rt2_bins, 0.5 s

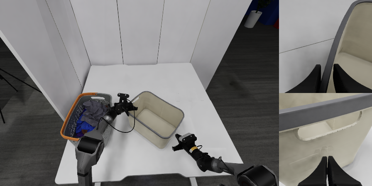R 310 -190 139, 84 33 -43, 37 -93 0, 0. L 542 109 189, 69 -38 -62, -38 -91 14, 16. Camera -73 72 968, 68 -3 -73, -5 -100 0

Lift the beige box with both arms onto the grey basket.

0 128 127 128 128 128 128 255 129 128 130 127 126 128 255
